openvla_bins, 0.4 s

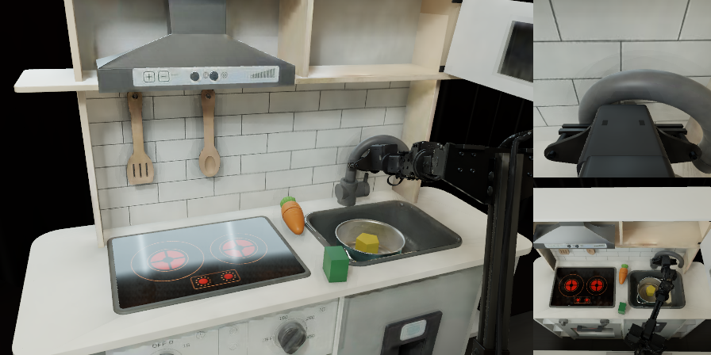R 191 -28 870, -30 -6 95, 95 -9 29, 3. Camera 446, 4 -92 -39

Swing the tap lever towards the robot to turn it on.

134 134 120 133 127 129 14
